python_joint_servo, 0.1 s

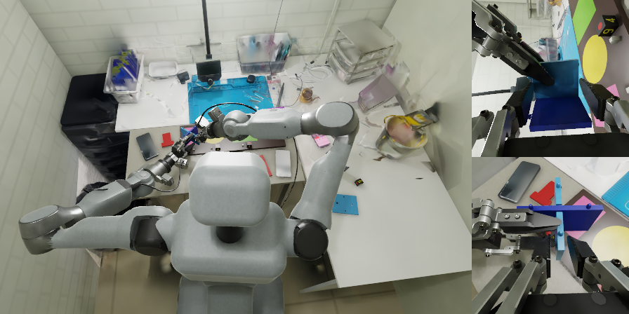R joints -129 -72 90 100 126 -22 12, 481 181 135, 27 58 -77, 84 -53 -11, 24. L joints 69 -8 1 -119 23 1 -23, 481 197 124, 84 -53 -11, -14 -2 -99, 56. Camera -187 -14 1140, 50 1 -87, 4 -100 1
right.servo_j([-2.250, -1.262, 1.576, 1.754, 2.197, -0.376, 0.206])
right.gripper.move(0.024)
left.servo_j([1.207, -0.144, 0.020, -2.075, 0.397, 0.019, -0.396])
left.gripper.move(0.056)

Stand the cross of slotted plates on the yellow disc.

right.servo_j([-2.251, -1.262, 1.575, 1.753, 2.196, -0.376, 0.206])
right.gripper.move(0.020)
left.gripper.move(0.015)
